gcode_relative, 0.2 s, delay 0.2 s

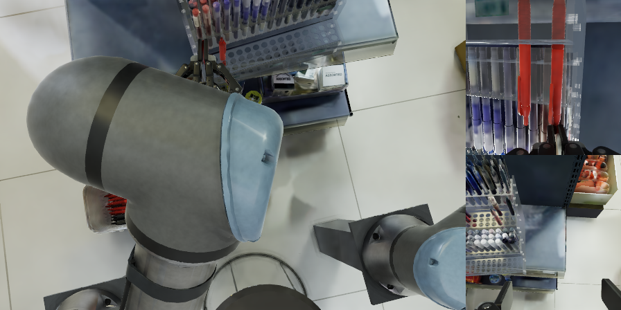R 381 -359 948, 47 0 -88, 3 -100 2, 88. L 433 -19 693, 97 -22 6, 22 98 -2, 7. Camera 157 -3 1292, 14 -4 -99, -23 -97 0

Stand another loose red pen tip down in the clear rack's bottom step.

T2 G91 G1 X-0.1 Y0.1 Z-0.5 A0.0 B0.0 C0.0 S21.7
